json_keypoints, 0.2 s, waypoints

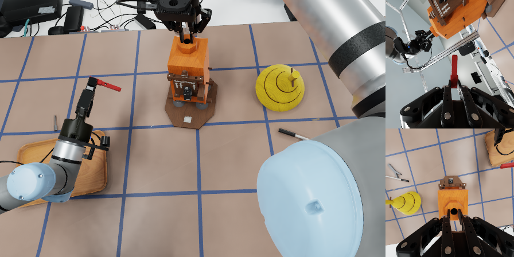R 679 10 291, 1 -1 -100, 18 98 0, 25. L 580 280 242, 92 -29 26, 36 41 -84, 20. Camera 166 -19 798, 42 4 -91, -3 -100 -5
{"right": {"points": [677.8, 11.1, 410.6, 674.6, -11.5, 290.7, 682.7, 32.3, 290.5]}, "left": {"points": [469.2, 314.0, 211.1, 587.0, 287.7, 225.6, 572.7, 271.6, 258.7]}}

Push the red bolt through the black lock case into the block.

{"right": {"points": [677.8, 12.0, 406.6, 673.9, -10.7, 286.8, 682.0, 32.9, 286.4]}, "left": {"points": [473.9, 290.0, 199.9, 590.4, 265.0, 217.2, 584.6, 258.7, 235.7]}}
